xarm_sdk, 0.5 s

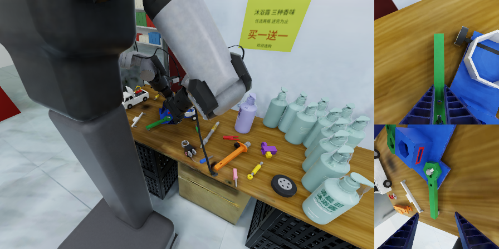R 265 -57 78, 11 61 -78, -32 -73 -61, 59. L 444 6 49, 45 -23 -86, -46 -89 0, 16. Camera -279 -440 585, 69 33 -64, 44 -90 1
right.set_servo_cartesian([265.3, -57.0, 77.9, -142.1, 6.4, -18.5])
right.set_gripper_position(487)
left.set_servo_cartesian([443.8, 5.8, 49.4, -179.8, -30.5, -27.3])
left.set_gripper_position(129)

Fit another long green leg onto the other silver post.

right.set_servo_cartesian([265.3, -57.1, 78.1, -142.2, 6.4, -18.5])
right.set_gripper_position(496)
left.set_servo_cartesian([444.1, 8.2, 32.0, -179.7, -30.3, -27.2])
left.set_gripper_position(0)
